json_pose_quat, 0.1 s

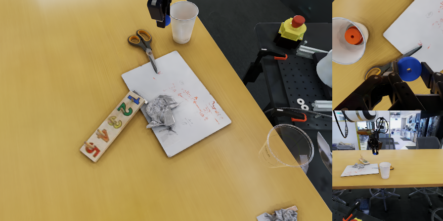R 548 -29 169, 0 -2 -100, 25 97 -2, 37. Camera 520 427 544, 3 -45 -89, -100 -4 -1
{"arm": {"position": [0.548, -0.029, 0.169], "rotation": [0.000, 0.127, 0.992, -0.008], "gripper": 0.037}}

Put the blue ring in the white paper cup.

{"arm": {"position": [0.510, -0.104, 0.170], "rotation": [-0.003, 0.135, 0.991, 0.001], "gripper": 0.000}}
